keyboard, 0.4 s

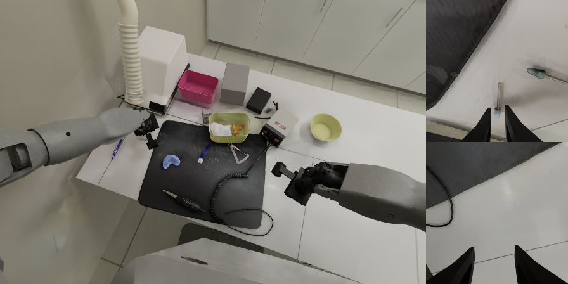R 280 737 146, -8 100 5, 58 0 81, 40. L -288 860 452, -13 94 32, -92 1 -40, 14. Base. Head 14 66. Camera 878, 1 91 41, 100 -1 0

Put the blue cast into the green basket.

L> d7 r14 s11 k1 e2 z71
